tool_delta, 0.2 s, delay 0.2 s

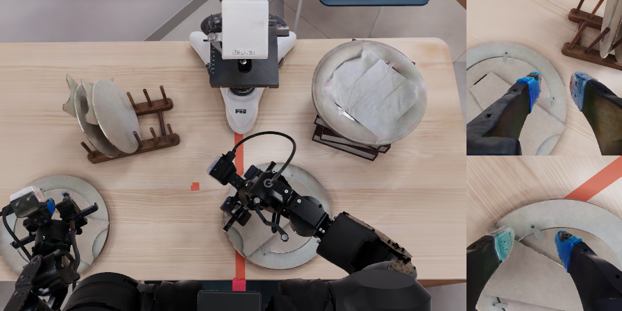R 0 938 245, -27 94 20, 58 0 81, 39. L -347 845 218, -26 58 77, 90 -15 41, 27. Camera 998, -1 94 34, 100 1 0

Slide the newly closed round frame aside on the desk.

R514485505507490472548 L499498500500500500499
